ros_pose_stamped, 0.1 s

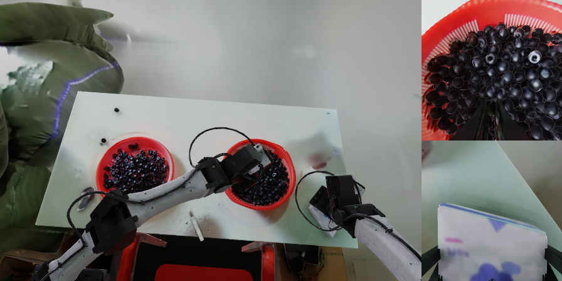R 272 -394 37, 33 -25 -91, -58 -81 1, 87. L 356 -129 83, 38 -48 -79, -81 -58 -4, 11. Camera 58 -12 909, 43 2 -90, 7 -100 1
right_pose: {position: {x: 0.2723, y: -0.3943, z: 0.0374}, orientation: {x: 0.931, y: -0.298, z: 0.200, w: 0.068}}
right_gripper: {position: 0.0872}
left_pose: {position: {x: 0.3561, y: -0.1291, z: 0.0833}, orientation: {x: 0.838, y: -0.436, z: 0.299, w: 0.133}}
left_gripper: {position: 0.0107}

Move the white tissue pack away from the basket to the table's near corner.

right_pose: {position: {x: 0.2724, y: -0.3942, z: 0.0374}, orientation: {x: 0.931, y: -0.297, z: 0.200, w: 0.069}}
right_gripper: {position: 0.0767}
left_pose: {position: {x: 0.3467, y: -0.1342, z: 0.0876}, orientation: {x: 0.832, y: -0.446, z: 0.293, w: 0.150}}
left_gripper: {position: 0.0000}
